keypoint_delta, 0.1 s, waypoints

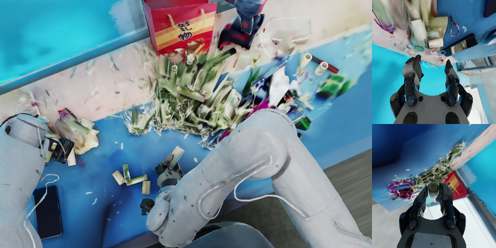R -43 1024 133, -4 75 66, -78 -44 44, 27. L -468 1026 194, -38 91 15, -36 0 -93, 55. Camera 1148, 0 97 24, 100 0 0

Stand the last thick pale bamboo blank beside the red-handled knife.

R548509530470472531520488510 L500500500499500496502500504
